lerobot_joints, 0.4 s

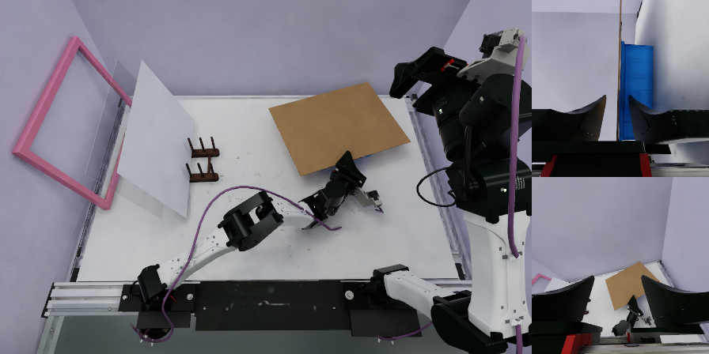R joints 12 63 103 -39 15 18, 291 -278 541, 100 -5 2, -4 -95 -30, 93. L joints -63 160 113 49 -26 91, 412 -259 79, 80 -60 3, 2 -2 -100, 44. Camera -161 11 946, 51 0 -86, -1 -100 0
{"right_j1.pos": 12.4, "right_j2.pos": 63.2, "right_j3.pos": 103.4, "right_j4.pos": -39.1, "right_j5.pos": 14.8, "right_j6.pos": 17.5, "right_grip.pos": 100, "left_j1.pos": -63.0, "left_j2.pos": 160.2, "left_j3.pos": 113.2, "left_j4.pos": 49.5, "left_j5.pos": -25.8, "left_j6.pos": 90.7, "left_grip.pos": 47}

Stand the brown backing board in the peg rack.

{"right_j1.pos": 12.4, "right_j2.pos": 63.2, "right_j3.pos": 103.4, "right_j4.pos": -39.1, "right_j5.pos": 14.8, "right_j6.pos": 17.5, "right_grip.pos": 100, "left_j1.pos": -62.2, "left_j2.pos": 160.8, "left_j3.pos": 114.9, "left_j4.pos": 46.8, "left_j5.pos": -23.9, "left_j6.pos": 90.6, "left_grip.pos": 48}
